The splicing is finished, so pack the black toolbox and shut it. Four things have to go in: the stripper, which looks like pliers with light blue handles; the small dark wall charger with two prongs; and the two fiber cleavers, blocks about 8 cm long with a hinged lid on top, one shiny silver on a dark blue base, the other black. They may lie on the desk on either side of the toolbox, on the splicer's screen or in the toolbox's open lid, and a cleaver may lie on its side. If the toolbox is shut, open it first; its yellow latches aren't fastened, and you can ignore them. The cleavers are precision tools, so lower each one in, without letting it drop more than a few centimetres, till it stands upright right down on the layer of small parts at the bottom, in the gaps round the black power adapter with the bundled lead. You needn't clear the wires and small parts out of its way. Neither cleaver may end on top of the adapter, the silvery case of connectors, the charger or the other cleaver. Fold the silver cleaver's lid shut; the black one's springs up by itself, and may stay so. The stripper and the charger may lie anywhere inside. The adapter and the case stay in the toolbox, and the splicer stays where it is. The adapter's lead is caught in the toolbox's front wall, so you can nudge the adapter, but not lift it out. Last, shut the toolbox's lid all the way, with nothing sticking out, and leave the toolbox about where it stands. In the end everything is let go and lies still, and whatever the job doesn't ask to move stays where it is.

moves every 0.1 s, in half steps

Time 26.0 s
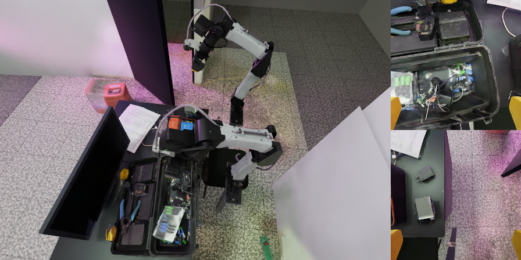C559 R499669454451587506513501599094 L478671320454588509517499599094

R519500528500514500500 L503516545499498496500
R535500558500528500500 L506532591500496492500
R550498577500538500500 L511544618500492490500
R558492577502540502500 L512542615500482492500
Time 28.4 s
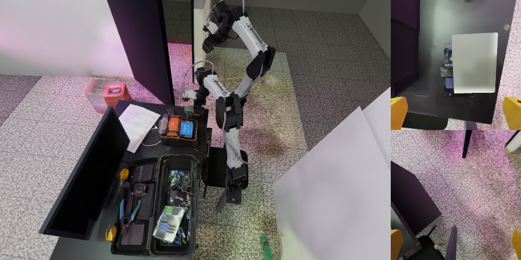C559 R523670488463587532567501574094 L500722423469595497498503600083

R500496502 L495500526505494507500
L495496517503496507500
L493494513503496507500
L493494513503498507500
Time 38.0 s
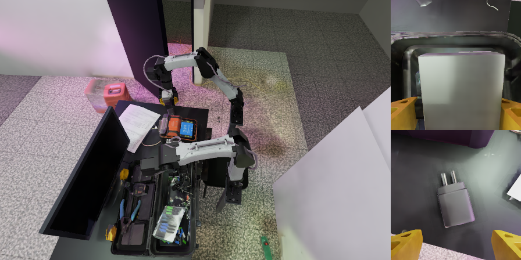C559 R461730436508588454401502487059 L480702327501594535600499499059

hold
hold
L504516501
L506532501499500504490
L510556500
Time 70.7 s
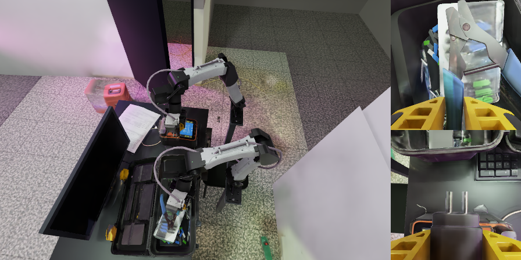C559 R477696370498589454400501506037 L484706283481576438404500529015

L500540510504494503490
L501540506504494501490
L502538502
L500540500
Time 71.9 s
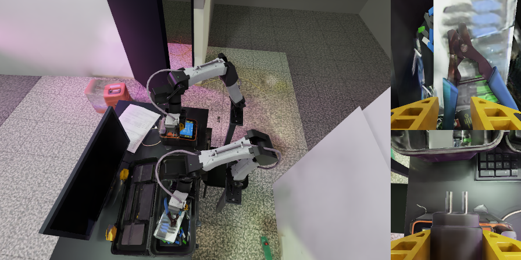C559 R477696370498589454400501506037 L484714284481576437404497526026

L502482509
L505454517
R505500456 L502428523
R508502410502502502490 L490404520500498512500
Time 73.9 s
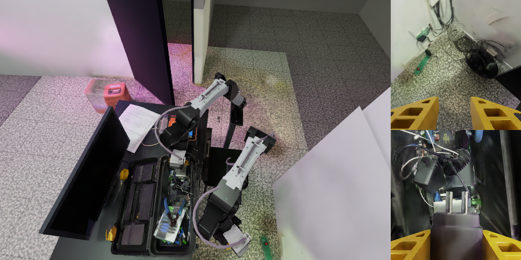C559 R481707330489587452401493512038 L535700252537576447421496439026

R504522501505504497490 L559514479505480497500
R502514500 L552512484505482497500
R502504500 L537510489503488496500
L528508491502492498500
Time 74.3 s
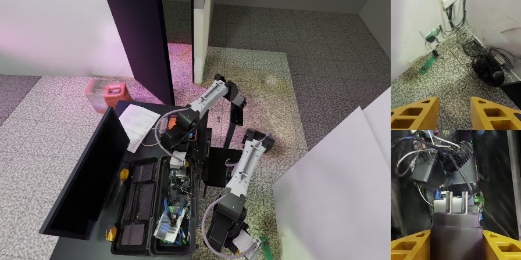C559 R482709330489588454401494513038 L543702249543576451428496431026

L517506495
L513504498
L508504502
L508502502
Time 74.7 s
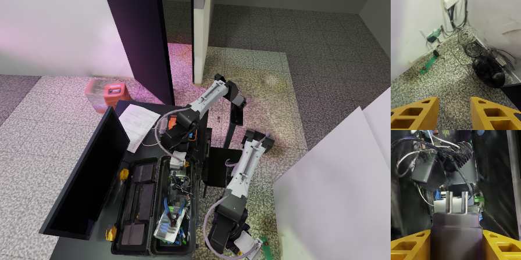C559 R482709330489588454401494513038 L544702248543576452429496430026

L508502502
L506502501
hold
hold
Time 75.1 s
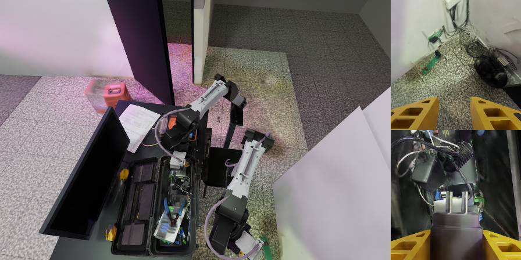C559 R482709330489588454401494513038 L545703248544576453429498430026

hold
hold
R500518498508500500490
R503536496515500499490
R501550494516500499490
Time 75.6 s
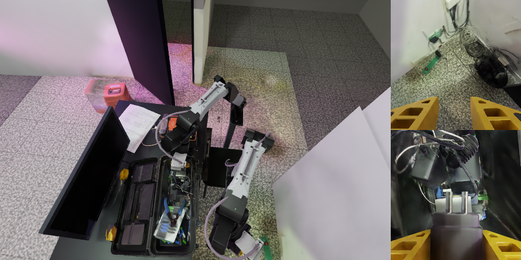C559 R483714330490590458401495512038 L545703248544576453429498430026

R496548491516502501490
R489530492509502504490
R486518489505504505490
R484510489
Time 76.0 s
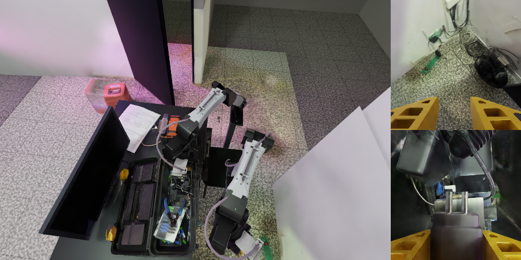C559 R484721330492593464401496512038 L545703248544576453429498430026

R485510485
R486504487
R491502492
R491502494500502502514
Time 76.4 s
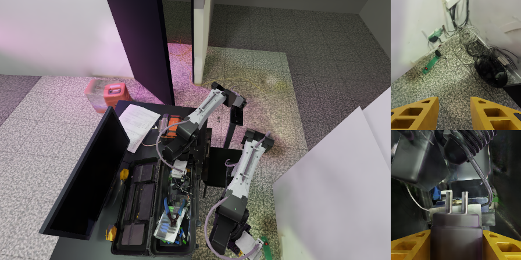C559 R483722328490593464401494513038 L545703248544577453428498430026

R493502495500500502512
R493500496500500502511
R496502497
R497502495
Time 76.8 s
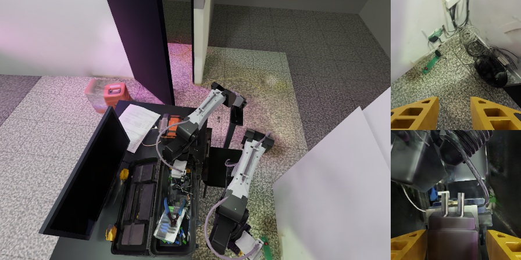C559 R482722328489593464401493513049 L545703248544577453428498430026

R497500495
R501474504496500499500
R504444511
R503418515484502499500
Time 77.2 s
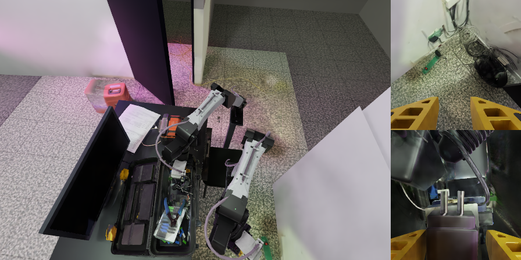C559 R482722329490593465401494513049 L545703248544577453428498430026

R500396512471504500500
R497390518462512495500
R492390531462522488500
R483406544460536476500
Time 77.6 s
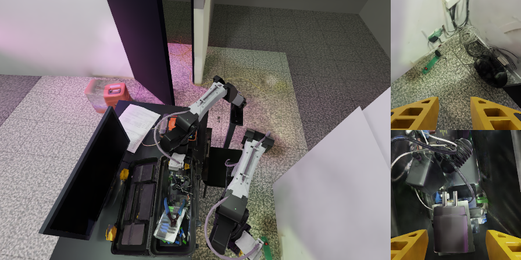C559 R481713329490588454402498517049 L545703248544577453428498430026

R482422549458546467500
R480438551460552457505
R480440551460556453505
R475446544461558451506
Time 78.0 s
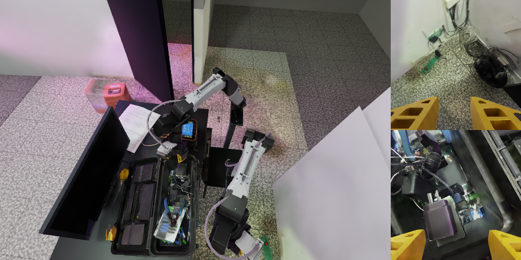C559 R475707337491579440413523543054 L545703248544577453428498430026

R473450542463558450500
R471456541466558446506
R468462540468558445500
R466466538468558445505
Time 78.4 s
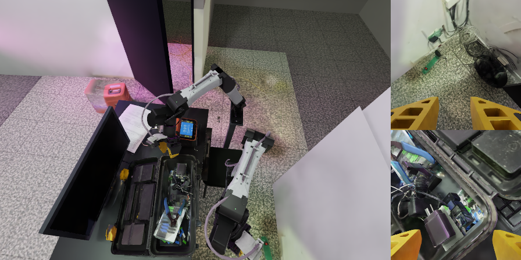C559 R469704341490573432434546559061 L545703248544577453428498430026

R464476536470558445500
R465488534472558444505
R464496529473558440500
R460506525474558438500
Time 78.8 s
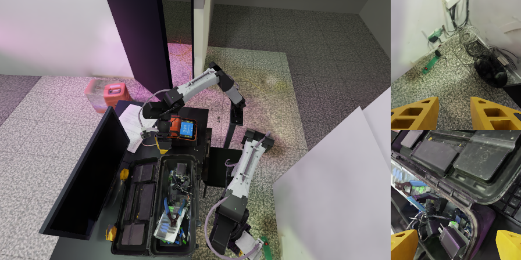C559 R460701345484564425471570565067 L545703248544576453428498430026

R459518522474558438500
R458534518474558434500
R458540516477558432500
R458544514477558432506
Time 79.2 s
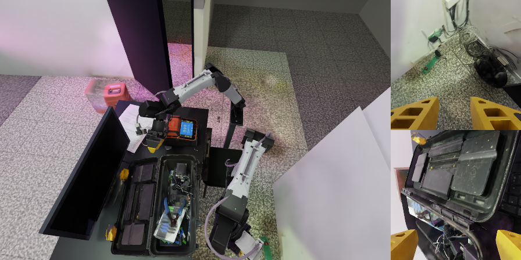C559 R452703345478558421509581558068 L545703248544576453428498430026

R455544511476558434506
R461540513479554441500
R464540515482548446500
R468542516487542455500
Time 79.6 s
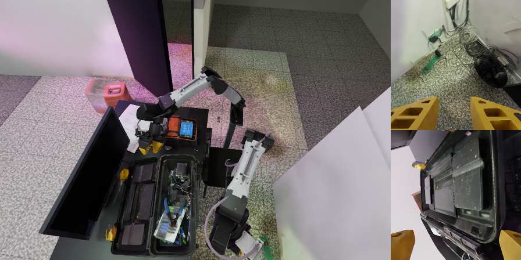C559 R446707344475555421543580542072 L545703248544576453428498430026

R470544517489536463500
R474548517493528474500
R482556517498522481500
R488562518501516484500
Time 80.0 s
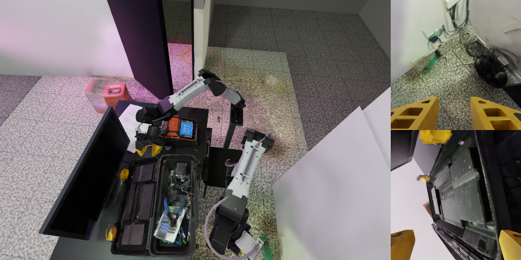C559 R443711343472553420555577532072 L545703248544576453428498430026

R492562519505512487500
R494552519504510491500
R494542519505508495500
R496530520505506497500
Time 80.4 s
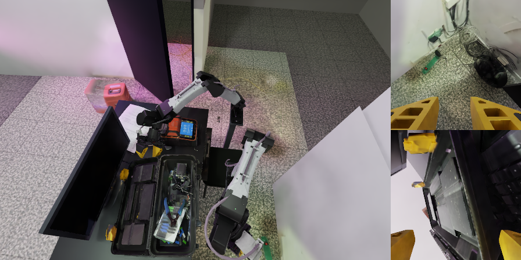C559 R443716343472554421559575531072 L545703248544576453428498430026

R497526518505506497500
R497524518505506497500
R497524518505506497500
R497524518505504497500
R497524518505504497500
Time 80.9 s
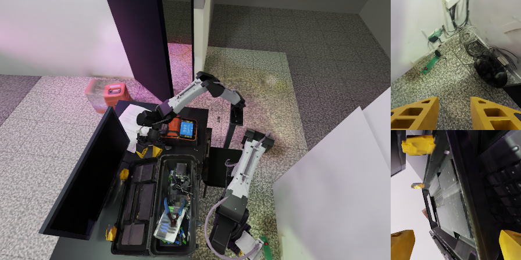C559 R443717343471555421559575531072 L545703248544576453428498430026

R497520516
R495514513
R496506509
R499500504
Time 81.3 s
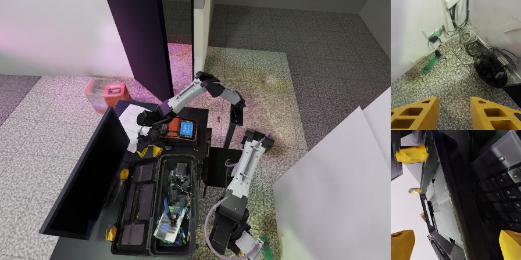C559 R442719345471556423561573531072 L545703248544576453428498430026

hold
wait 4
R495514485
R490530469
R492528449
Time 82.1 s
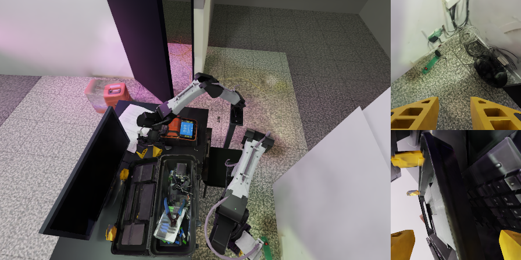C559 R441724345471557423561573531072 L545703248544576453428498430026

R493512431
R485472432494494519500
R476448446491488533500
R465442471493486546493
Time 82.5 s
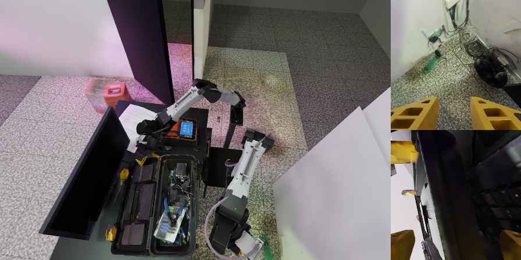C559 R440725337469554422555577532071 L545703248544576453428498430026

R463446482496484550493
R468450488500480553493
R469446492499478555500
R468432496497476558500
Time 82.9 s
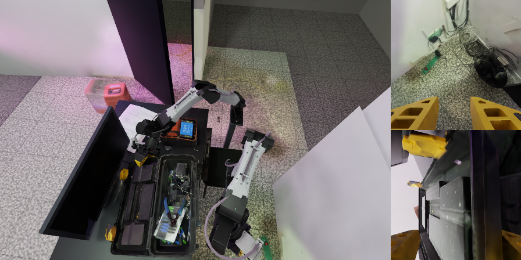C559 R437723335466548419535587536063 L545703248544576453428498430026

R468420498496474562500
R472416498495474564495
R476414499495474566495
R480410498495474566495
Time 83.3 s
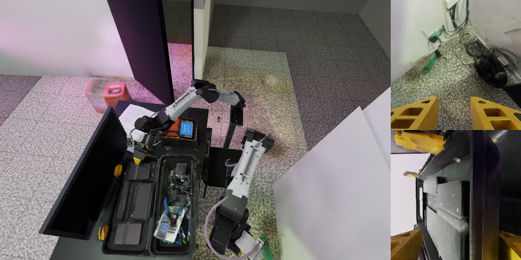C559 R433717336464538415507592538058 L545703248544576453428498430026

R488410498495474564500
R495408497495474566500
R498404498493476568500
R507406497495476566495
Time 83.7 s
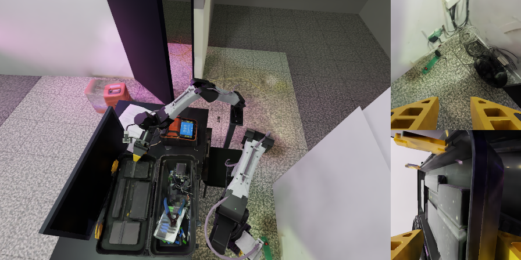C559 R431711337464526411478591536055 L545703248544576453428498430026

R515408497496476562500
R523400496497476565500
R527390495499474567500
R534382494501474569500
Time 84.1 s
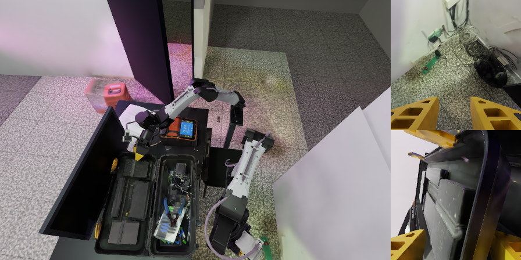C559 R431709337466520408455582535052 L545703248544576453428498430026

R540368496502472572500
R548358495502470574500
R554346494501468576500
R562340494499466577495
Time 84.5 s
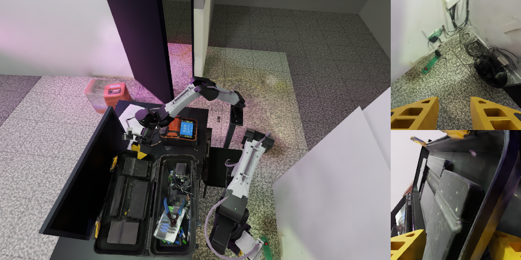C559 R433705338469518406433566534051 L545703248544576453428498430026

R568344495499466577495
R575354494497466575500
R581362492497464575500
R588372489495464575500
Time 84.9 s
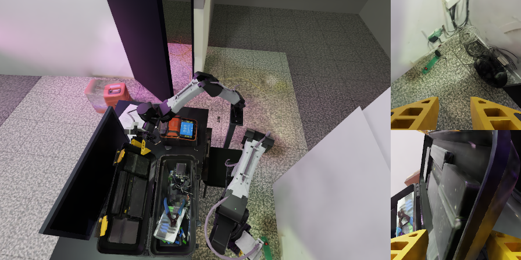C559 R437697340474514404415543529048 L545703248544576453428498430026

R592378488495464575500
R596386486496464573500
R601392485496464571500
R605402482498468573500
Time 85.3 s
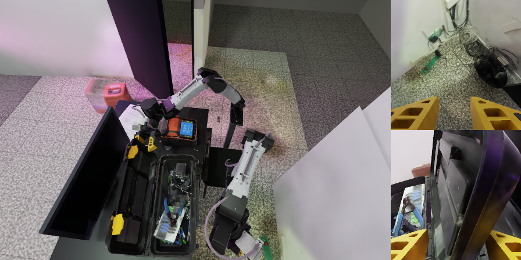C559 R443691341480510403405520522048 L545703248544576453428498430026

R608410481500474573500
R610422479502478572500
R608432479502482572500
R602446477502486570500
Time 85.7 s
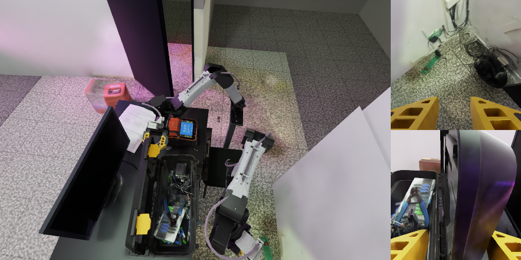C559 R454686340483508402402490516048 L545703248544576453428498430026

R594456480502490570500
R582466486505496568500
R575474490505500566500
R567478493505502566500
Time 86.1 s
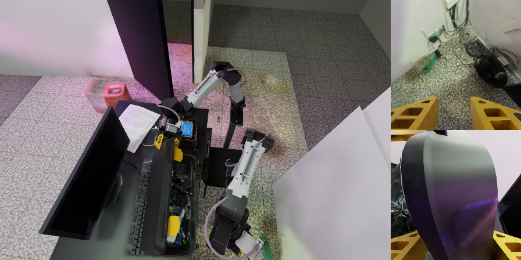C559 R467687338486507401409460510048 L545703248544576453428498430026

R562480496505502566500
R558486497505504566500
R553484498505504566500
R549484498505504566508
